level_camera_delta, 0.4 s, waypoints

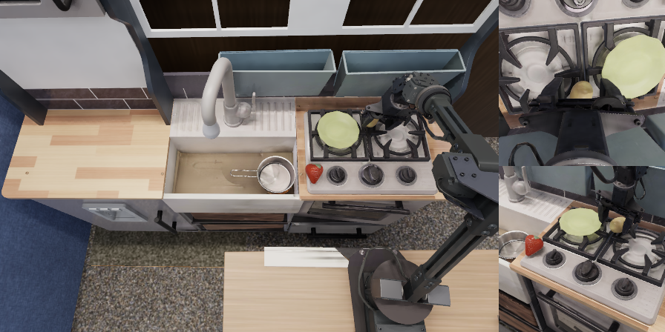R 268 641 354, -12 99 6, -99 -12 9, 49. Camera 700, -3 93 36, 100 3 0

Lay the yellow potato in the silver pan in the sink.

R493494515523542474501
